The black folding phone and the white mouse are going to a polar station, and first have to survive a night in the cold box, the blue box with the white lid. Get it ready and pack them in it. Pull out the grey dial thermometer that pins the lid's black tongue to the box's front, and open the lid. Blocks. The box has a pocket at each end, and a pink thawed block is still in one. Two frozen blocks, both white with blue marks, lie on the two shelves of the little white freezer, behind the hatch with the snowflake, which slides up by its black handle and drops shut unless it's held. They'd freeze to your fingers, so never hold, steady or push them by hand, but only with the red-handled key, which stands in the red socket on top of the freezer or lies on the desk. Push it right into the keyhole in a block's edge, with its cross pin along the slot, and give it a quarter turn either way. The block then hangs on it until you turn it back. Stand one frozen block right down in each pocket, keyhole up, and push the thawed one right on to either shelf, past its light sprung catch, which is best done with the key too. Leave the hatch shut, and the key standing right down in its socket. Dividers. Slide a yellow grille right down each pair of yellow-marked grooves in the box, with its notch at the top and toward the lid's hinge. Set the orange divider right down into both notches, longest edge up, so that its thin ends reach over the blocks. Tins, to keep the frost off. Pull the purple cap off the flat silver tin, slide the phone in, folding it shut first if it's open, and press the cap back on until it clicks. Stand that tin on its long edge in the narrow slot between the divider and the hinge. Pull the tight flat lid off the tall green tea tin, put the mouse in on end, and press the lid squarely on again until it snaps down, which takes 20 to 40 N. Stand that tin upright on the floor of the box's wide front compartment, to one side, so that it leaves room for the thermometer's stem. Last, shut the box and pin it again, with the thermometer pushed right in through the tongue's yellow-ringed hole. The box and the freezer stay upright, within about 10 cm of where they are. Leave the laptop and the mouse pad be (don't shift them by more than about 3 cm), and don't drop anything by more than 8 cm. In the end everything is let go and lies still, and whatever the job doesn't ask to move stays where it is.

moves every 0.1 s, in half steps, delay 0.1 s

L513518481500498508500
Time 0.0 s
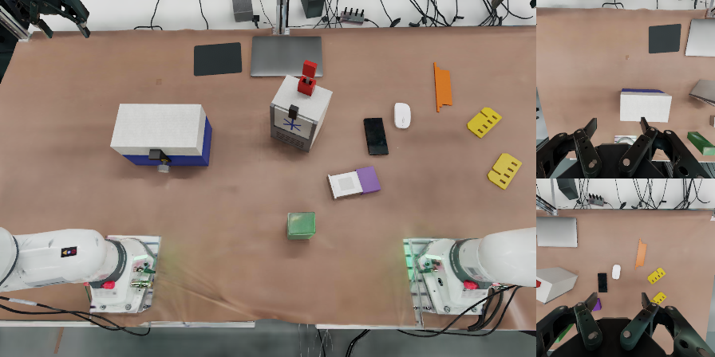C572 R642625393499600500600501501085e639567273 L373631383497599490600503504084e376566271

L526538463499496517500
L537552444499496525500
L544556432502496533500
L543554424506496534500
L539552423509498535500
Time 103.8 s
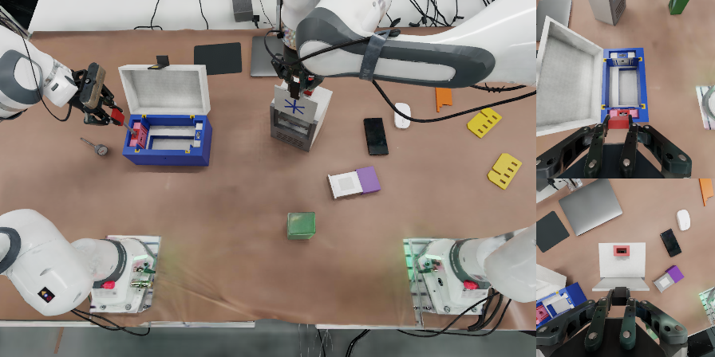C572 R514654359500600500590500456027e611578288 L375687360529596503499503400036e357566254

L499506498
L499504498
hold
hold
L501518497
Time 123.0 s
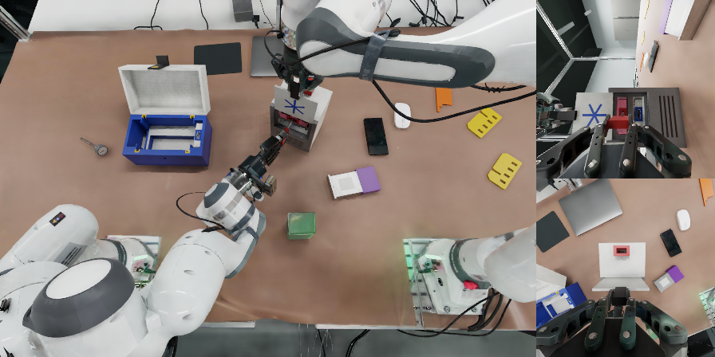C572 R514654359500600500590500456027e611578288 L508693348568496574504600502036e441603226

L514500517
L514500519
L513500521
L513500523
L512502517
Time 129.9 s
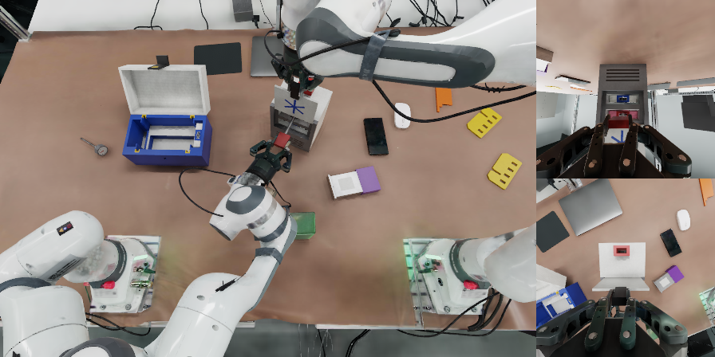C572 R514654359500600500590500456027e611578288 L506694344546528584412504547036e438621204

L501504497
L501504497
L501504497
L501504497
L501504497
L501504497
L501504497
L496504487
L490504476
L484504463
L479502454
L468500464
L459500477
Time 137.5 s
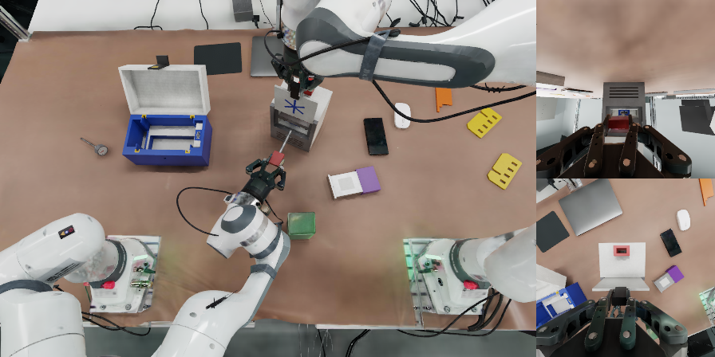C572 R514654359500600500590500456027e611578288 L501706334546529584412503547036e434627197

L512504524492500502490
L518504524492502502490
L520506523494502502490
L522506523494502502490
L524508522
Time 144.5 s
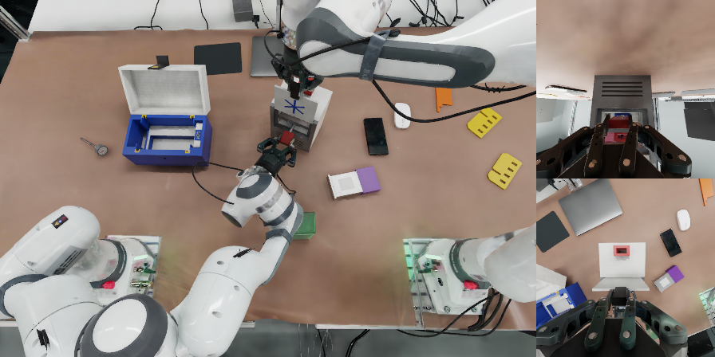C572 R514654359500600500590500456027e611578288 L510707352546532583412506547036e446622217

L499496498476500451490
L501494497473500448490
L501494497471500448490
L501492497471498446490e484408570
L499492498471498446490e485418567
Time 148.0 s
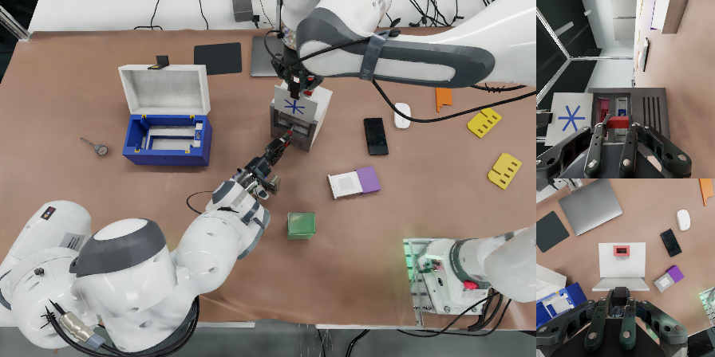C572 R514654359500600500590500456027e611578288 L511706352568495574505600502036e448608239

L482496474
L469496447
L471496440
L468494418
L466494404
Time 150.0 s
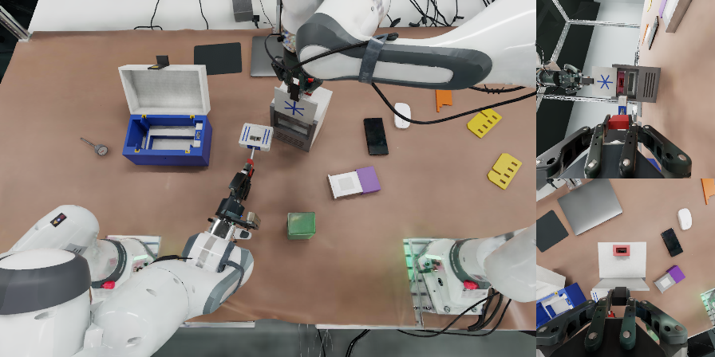C572 R514657359500600500590500456027e611578289 L478697323534497594512599499036e427587227

R500598500 L443454497468458491490
R501598502 L444456501468460491490
R503586501 L445460505468462491490
R503574501 L444462507467462489490
R502554499 L443464513467462487490
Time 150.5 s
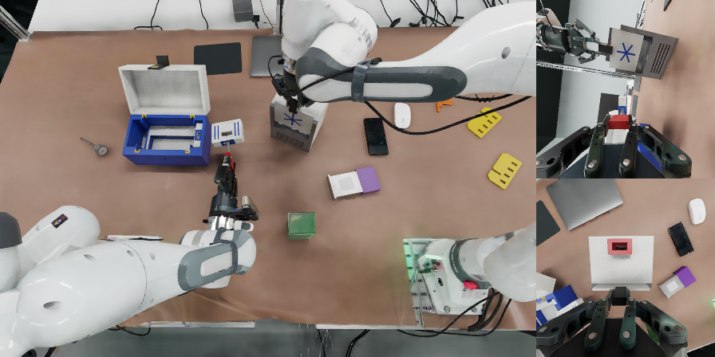C572 R514673359499600499590501456027e611579291 L463690325503511599518598489036e414574238

R502542499 L443462518467462487490
R502528499 L443462526468462485490
R502520499 L441462531467462483490
R502516499 L440462535467462481490
R502514499 L441462539467462481490
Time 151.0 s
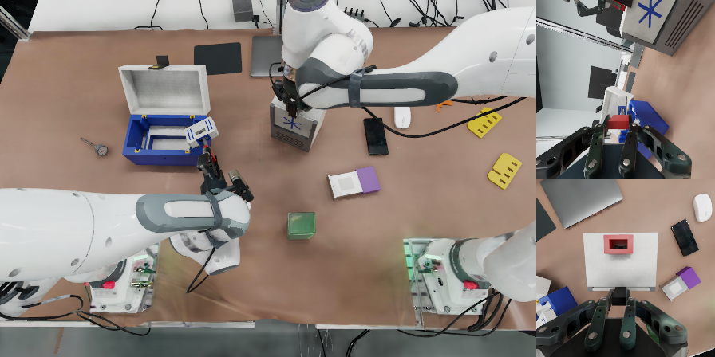C572 R514677359498600499590501457027e610580292 L448686330475528593529593479036e398567253

R502514499 L442460541466464477490
R502514499 L445460544465464475490e348504612
R502514499 L447456546466464473490
R502514499 L448454548468464470490
R502514499 L448452549469466468490
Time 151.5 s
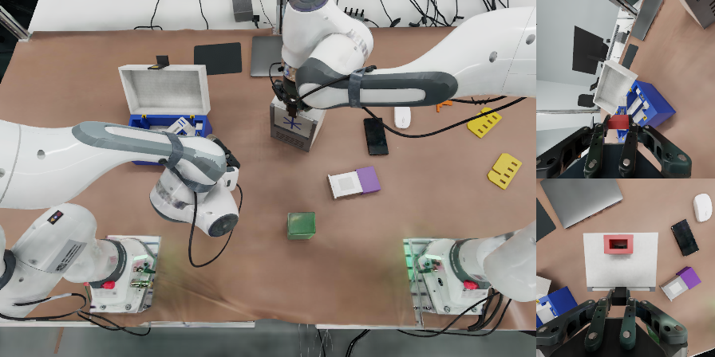C572 R514677359498600499590501457027e610580292 L432682337455548575544585472036e377566269

R502514499 L448450554473466467490
R502514499 L471456542481478472490
R502514499 L469456543485478471490e379544535
R502514499 L464452545484476469490
R502514499 L474456539490482474490
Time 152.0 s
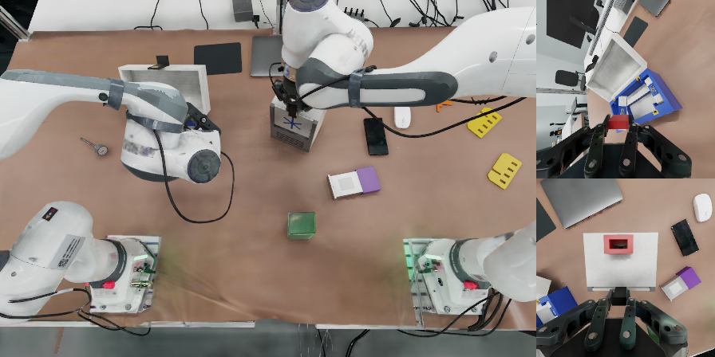C572 R514677359498600499590501457027e610580292 L420679343449565556561574470036e356570278

R502514499 L466452544489480470490
R502514499 L454450548487478466490
R502514499 L465454542491482471490
R502514499 L456450547492480467490
R502514499 L448450548494478462490
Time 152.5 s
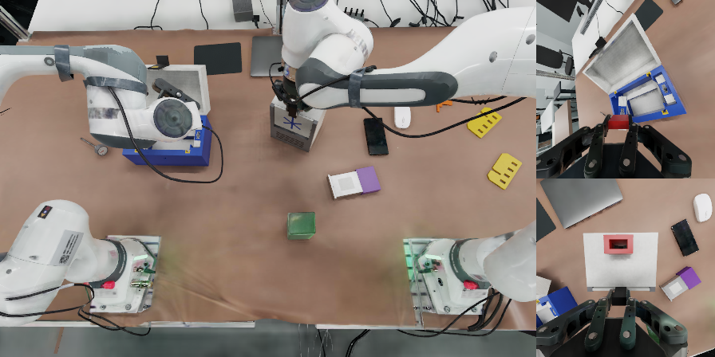C572 R514677359498600499590501456027e610580292 L409676348452578540576560474036e338578279

R502514499 L459452542496484468490
R502514499 L448450543497482463490
R502514499 L440448542498482459490
R502514499 L449452539501484464490
R502514499 L440450542503484461490
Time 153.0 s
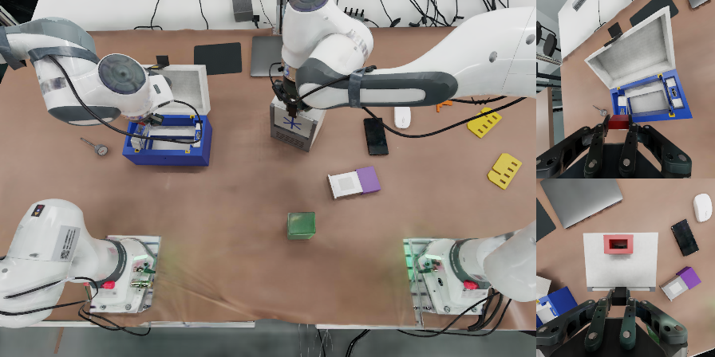C572 R514677359498600499590501456027e610580292 L398673352462588528588544482036e323587273

R502514499 L433450542506482458490
R502514499 L443452539507486462490
R502514499 L437452540510486459490
R502514499 L442454541513486460490
R502514499 L443456541513488462490
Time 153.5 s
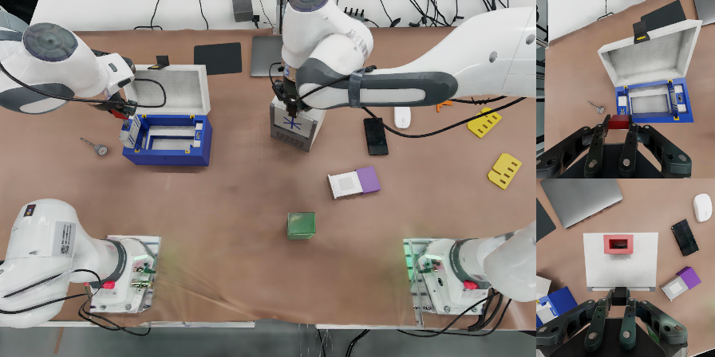C572 R514677359498600499590501456027e610580292 L385669355477595522596526492036e309599263

R502514499 L459462536514492471490
R502514499 L468476533516494476490
R502514499 L478486532515496481490
R502514499 L483494533516496485490
R502514499 L483496533517498488490
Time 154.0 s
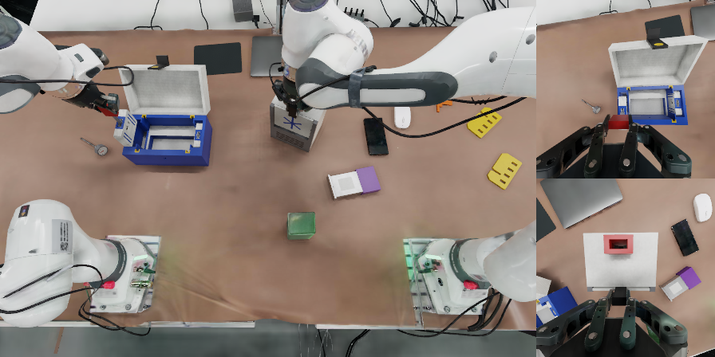C572 R514677359498600499590501456027e610580292 L378669356490597521599511498036e302609254

R502514499 L481492533518498490490
R502514499 L479488534519498492490
R502514499 L479486534519498494490
R502514499 L477486534519498494490
R502514499 L479484534519498494490
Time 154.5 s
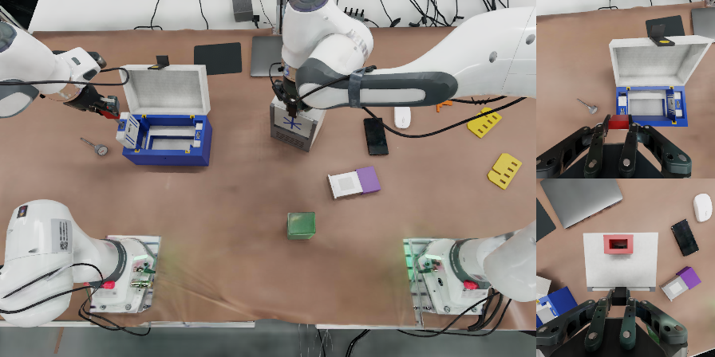C572 R514677359498600499590501456027e610580292 L377673356494598521600507500036e301612252

R502514499 L483480533519498494490
R502514499 L487476531520500496490
R502514499 L489474531518500497490
R502514499 L489474531518500498490
R502514499 L489474531518500498490
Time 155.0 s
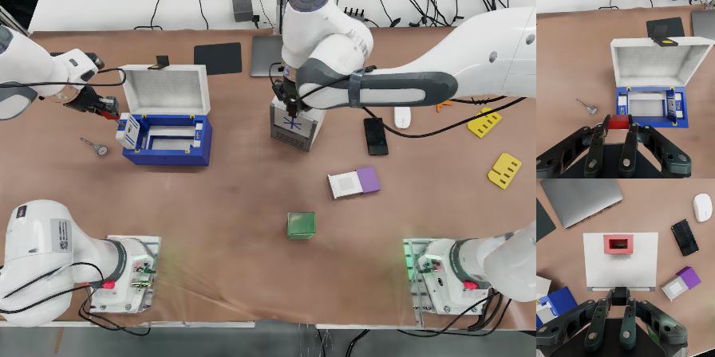C572 R514677359498600499590501456027e610580292 L376674357495597522600505500036e300614251

R502514499 L489478524514500498490
R502514499 L492482515510500499490
R502514499 L495488506
R502514499 L499492503
R502514499 L500496500
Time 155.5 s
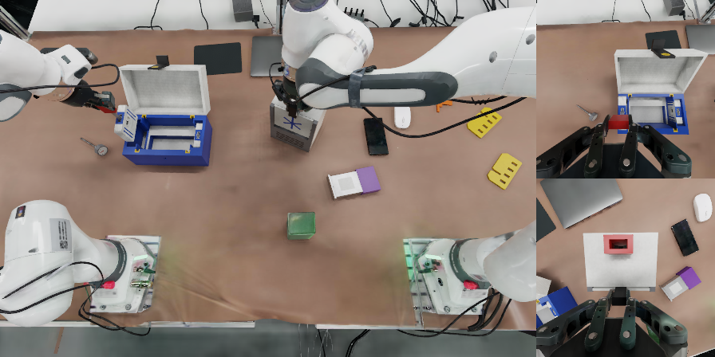C572 R514677359498600499590501456027e610580292 L374671360497596529600503501036e299616249

R502514499
R502514499
R502514499
R502514499
R502514499501500496522 L498506501494500500490
R502514499501500496522 L497510499487500500490
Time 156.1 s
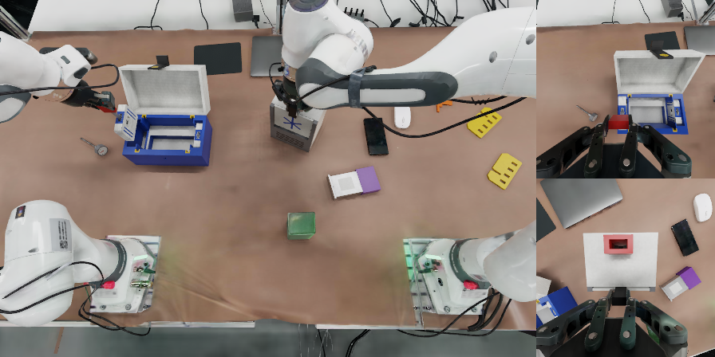C572 R514677359498600499590501456027e610580292 L374671360497595530600503500036e299617249

R502514499501500496522 L499516498483500499490
R503512503501500496514 L499520498479500498490
R508506519 L503516501480500498490
R513502527 L505510503483500499490
R511502528 L506506505487500500490
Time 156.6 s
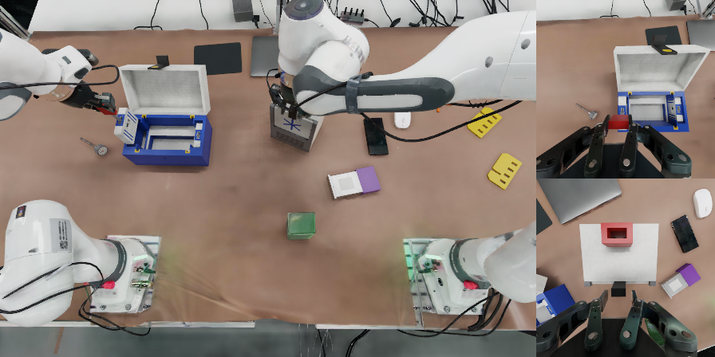C572 R513679356500600498590500456048e610580291 L374673360497597526600503500036e299617250

R507500521 L503504503487500500490
R498498513 L503504501488498502490
R496498508 L500504500488498502490
R495498504 L501504504492498500490
R496500501 L501502504
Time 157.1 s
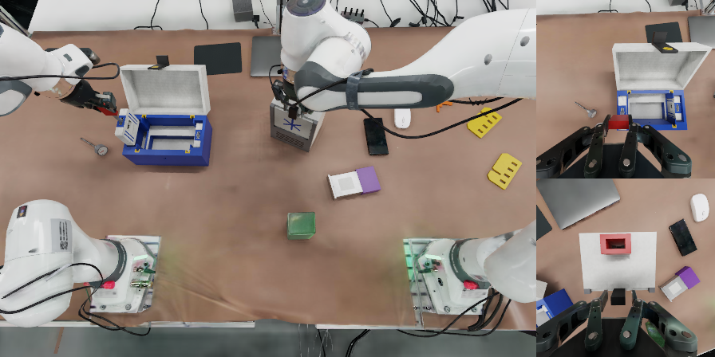C572 R515679359501600500589499455048e610580292 L374673360498598522600502500036e299616252

hold
hold
hold
L499506498
L499512498
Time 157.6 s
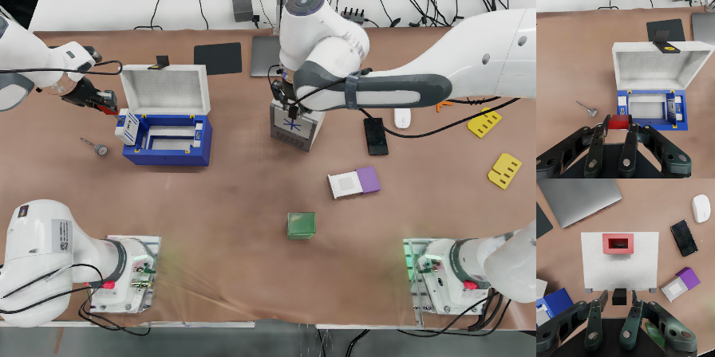C572 R514679359500600499590499456048e609581293 L374673360497598520600503500036e300614254

L499516498
L499518498
L502514499
L503508501
L503508501
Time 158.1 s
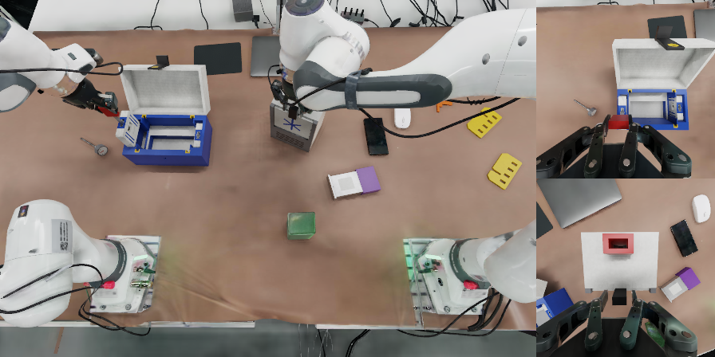C572 R514679359500600499590499457048e609581293 L374675360497598518600503501036e300614254

L503506501
L503506501
L503506501
L503506501
L502506499
L501504497
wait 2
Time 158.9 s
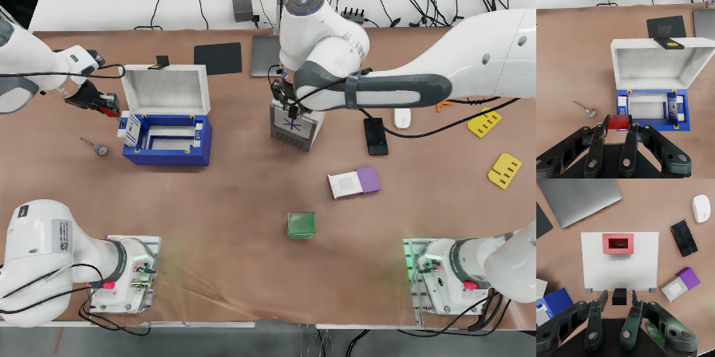C572 R514679359500600499590499457048e609581293 L375676360497598519600503500036e300614254

hold
L498496501
L500496500
L503496501
L504496501
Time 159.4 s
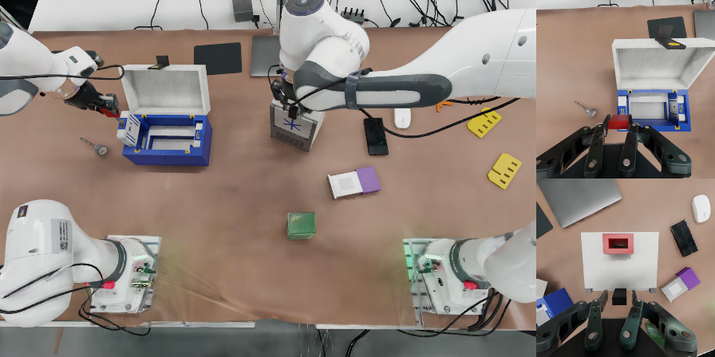C572 R514679359500600499590499457048e609581293 L374677360497598520600503500036e300614253

L504496499
L504496499
L504498499
hold
hold
hold
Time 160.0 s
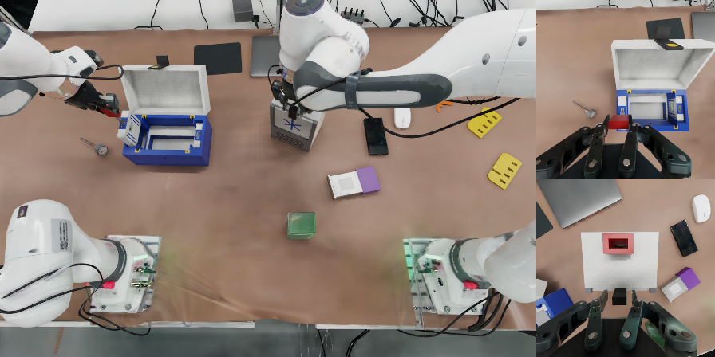C572 R514679359501600499590499457048e609581293 L374676360498598521600502500036e300615253

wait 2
L498486501
L498474501
L498476501
L497482499
L499492498
L499496498493500498490
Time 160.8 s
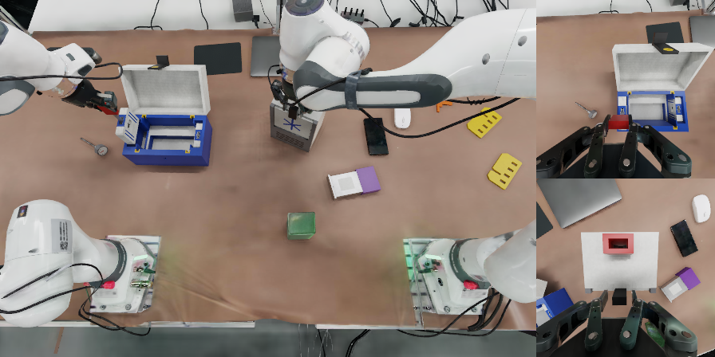C572 R514679359501600499590499457048e609581293 L375673360497597523600504500036e300615253

L499498498493500498490
L499498498493500498490
L499496498495500497490
L502496499
L503498501
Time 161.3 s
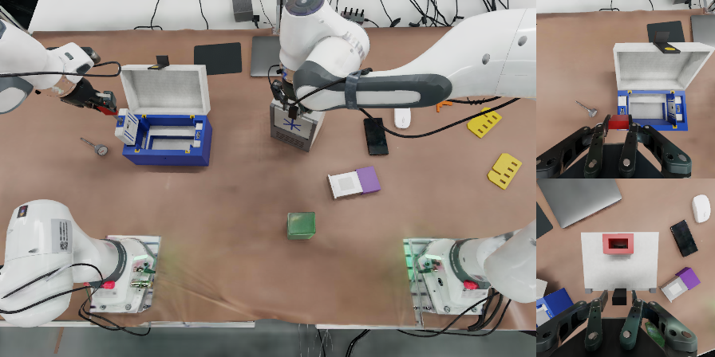C572 R514679359501600499590499456048e609581293 L374673360497598521600503501036e300615253

hold
hold
hold
hold
hold
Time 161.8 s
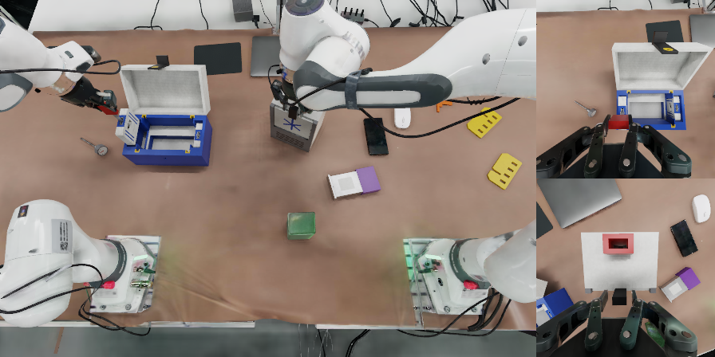C572 R514679359500600499590499456048e609581293 L375673360498598520600502500036e300615254

hold
L496506501
L496510501
L496514501
L496518501
L498520501
L499522503
L499518503
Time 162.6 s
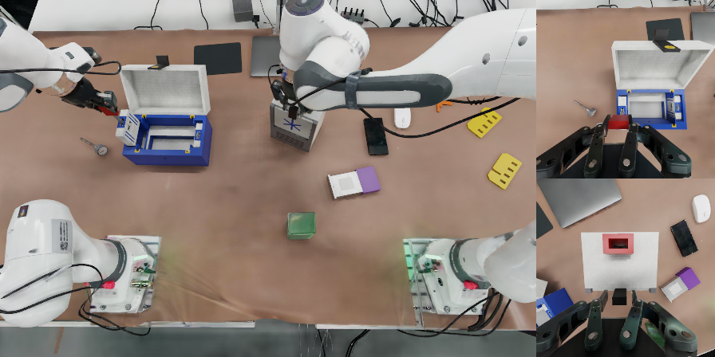C572 R514679359500600499590499457048e609581293 L374674360498598519600502500036e300615254

L499514504
L502512506
L502510506
L502510506
L502510506
L502510506
L501508504
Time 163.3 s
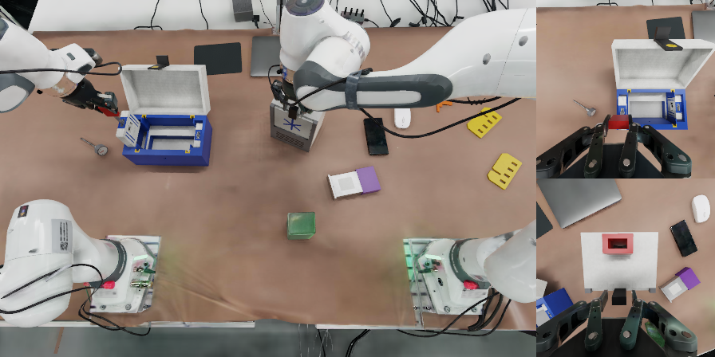C572 R514679359501600499590499457048e609581292 L374675360498598519600502500036e300615254

L500506500
hold
hold
hold
hold
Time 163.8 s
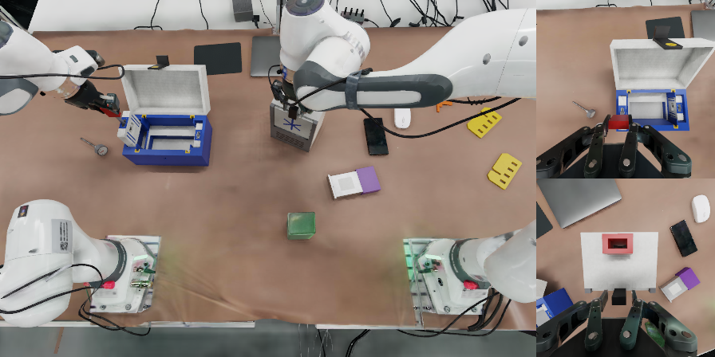C572 R514679359501600499590499457048e609581292 L375676360498598520600502499036e299615254

hold
L498512501
L498526501
L497550499
L499566496
L498552494
L498550494
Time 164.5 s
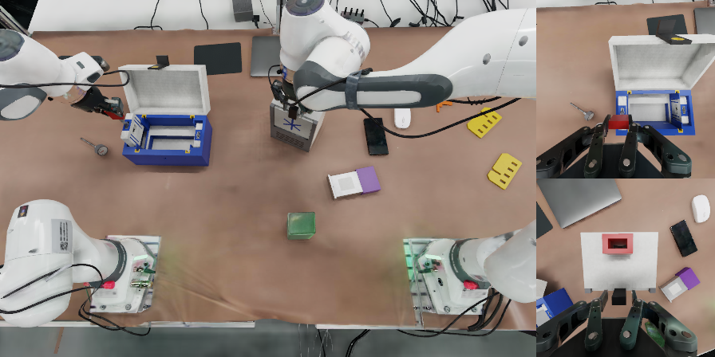C572 R514679359501600499590499457048e609581292 L375683361498598521600503499036e299616254

L497544497
L499544496
L498534494
L501528496
L499524496
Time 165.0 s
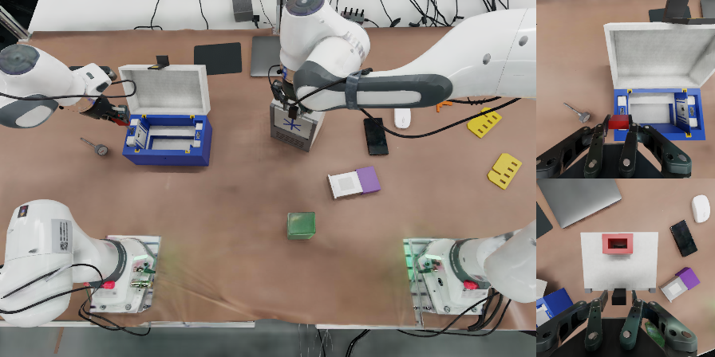C572 R514679359501600499590499457048e609581292 L374691361498598520600502499036e299618254

L499524496
L499524496
L501522496
L501522496
L501522496
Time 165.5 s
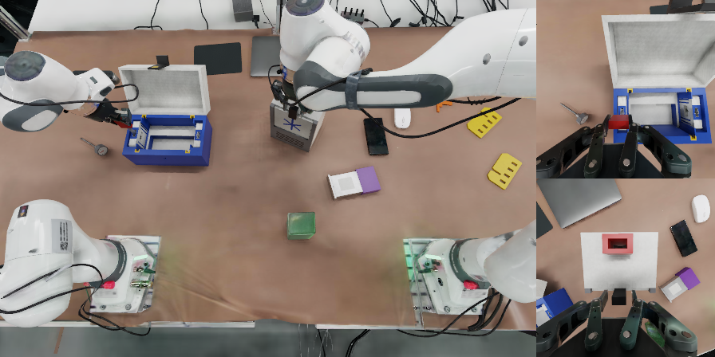C572 R514679359501600499590499457048e609581292 L374695361498598521600502500036e298619255

L501516496
L501512497
L501508496
L501506496
L501506496
L501506496
L501506496
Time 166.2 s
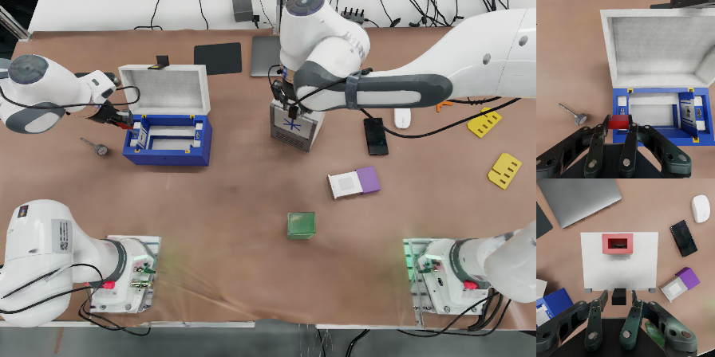C572 R514679359501600499590499457048e609581292 L374697361498598521600502500036e298619255

L501504497
hold
L502502499501518502490
L502502499500534500490
L502502499502548499490
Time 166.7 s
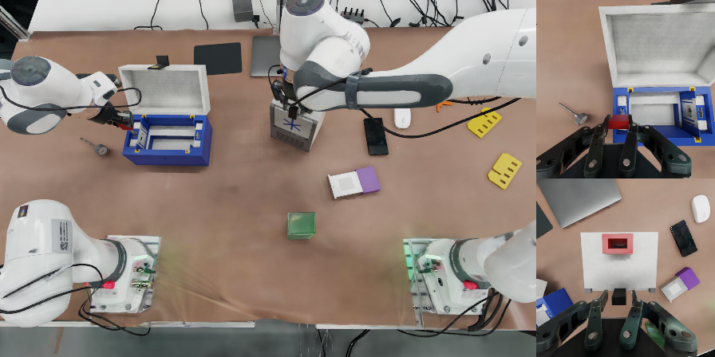C572 R514679359501600499590499457048e609581292 L374697360498598521600503497036e298619255

L500500500501554497490
L498498501503556495490
L498496501503558495490
L501496497502558493490
L501496497501558491490
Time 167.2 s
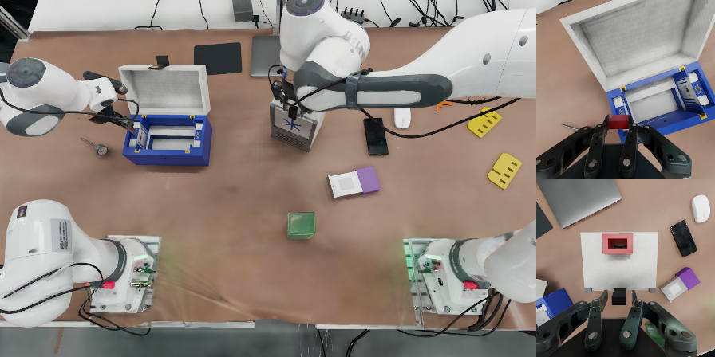C572 R514679359501600499590499457048e609581292 L375698360502598522594506465036e298620253

L500496500501558489490
L500496500500558487490
L500496500498558488490e488548481
L501496502498558488490e490542486
L503496501498558488490
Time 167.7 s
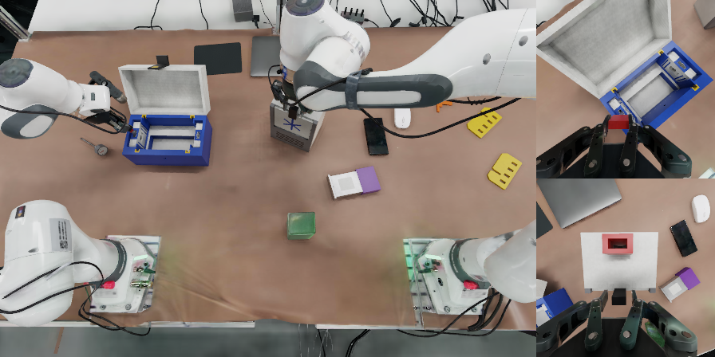C572 R514679359501600499590499457048e609581292 L374698360510597521575507435036e297624250

L503496501498558488490
L505496503498558488490
L505496503496560487490e492534507
L505496503496560487490e493532511
L507496502496560487490
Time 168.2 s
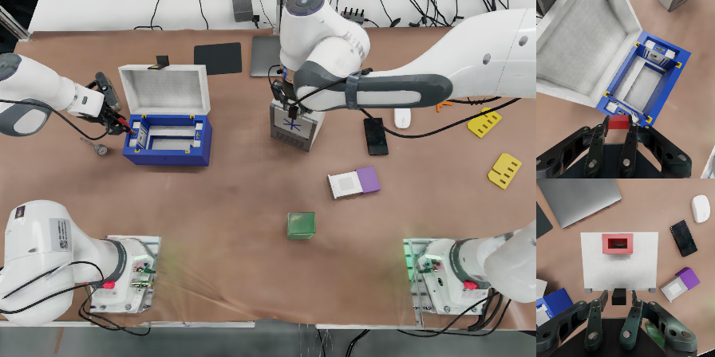C572 R514679359501600499590499457048e609581292 L374698360517597516548506413036e296626250

L507496502496560487490
L509496501494560487490
L509496501494560487490e494528533
L509496501494560487490e495526537
L511496501494544487490
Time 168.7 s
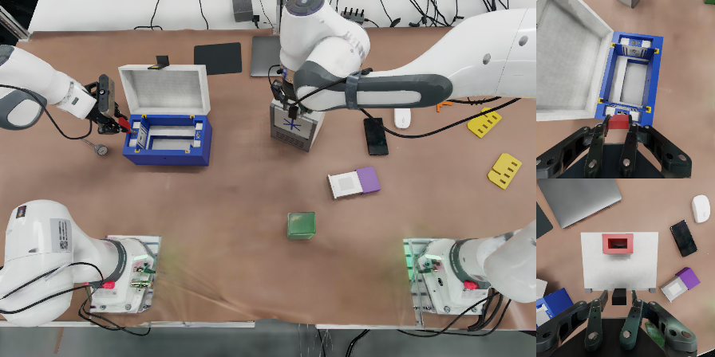C572 R514679359501600499590499457048e609581292 L374698360523597509515505401036e296626252

L511496501495528489490
L513496500495516491490
L512496498495512491490
L512496498495510491490
L512496498495510491490
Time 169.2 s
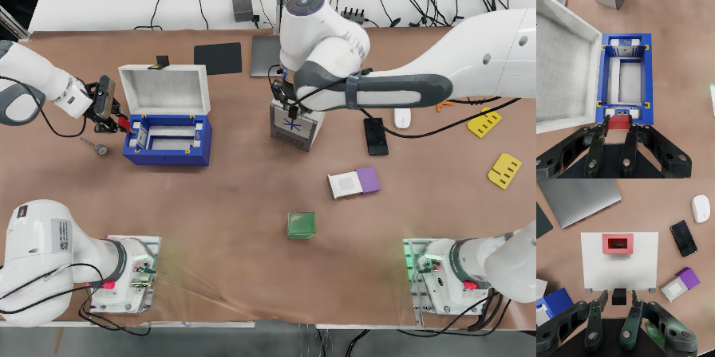C572 R514679359501600499590499457048e609581292 L373698360525597506503505400036e296626254

L512496498495508491490
L512496498495504491490
L512498498498502492490
L510498499498500494490
L510498497
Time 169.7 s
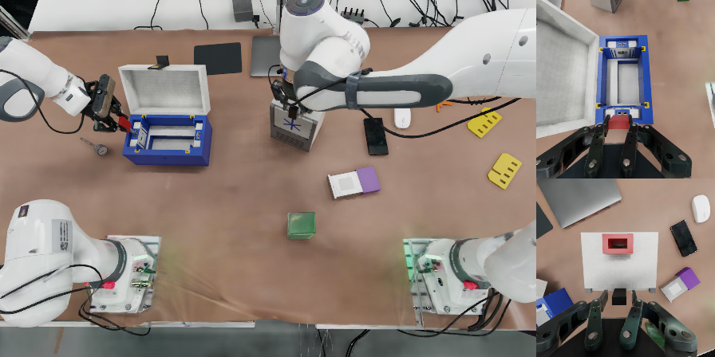C572 R514679359501600499590499457048e609581292 L374698360527596502499503400036e296628255

L510498497
L508498498
L506498498
L503498497
hold
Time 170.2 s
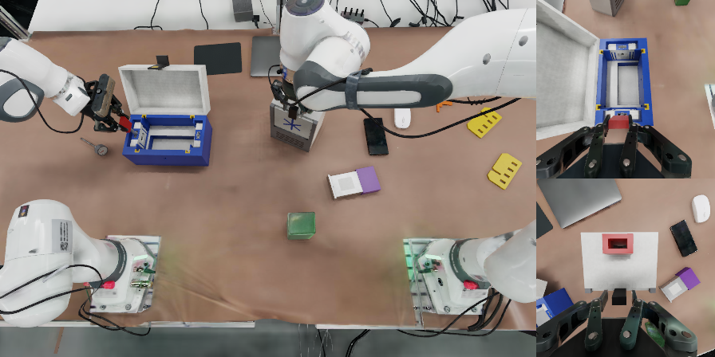C572 R514679359501600499590499457048e609581292 L375698360529596502499502400036e295630255

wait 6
R500470500500500500537 L501484497
R500440500500500500537 L502472499
R500426500500500500536 L500466500
R529428499496502499524 L494460500
R558440499493502498512 L490454501
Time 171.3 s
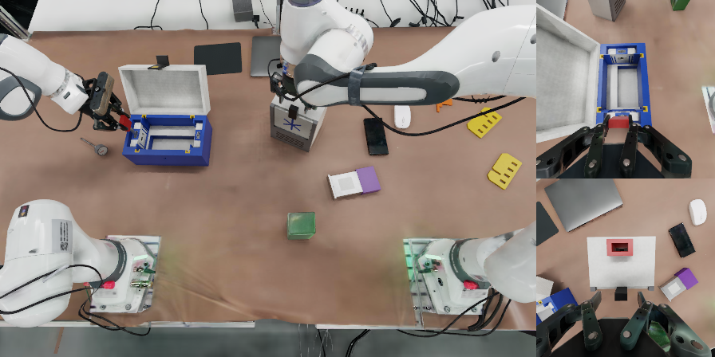C572 R514675360500600501590500456073e610580291 L376695360531595502499502400036e296629255

R561460500493500498500 L486462502e506470494
R576486502491498499500 L482454503e508466493
R587508498491498497500 L478448505499496504490
R597520497491498497500 L473438506498496507490
R579516497493498498500 L468450506499496509490
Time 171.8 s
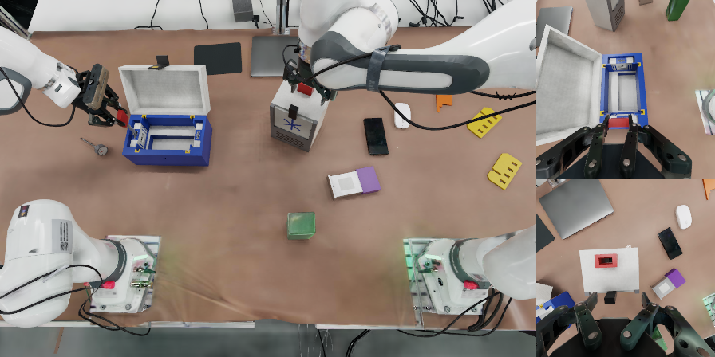C572 R525668362501600498588498452085e615576287 L379685359533594502498503400036e296627255

R579514499494498500500 L478452511495494512490
R582514500496498501500 L490450516491490511490
R590516501496500501500 L504442520489488512490
R573512500 L499454523491490513490
R577512499496498501500 L515466529488488516490
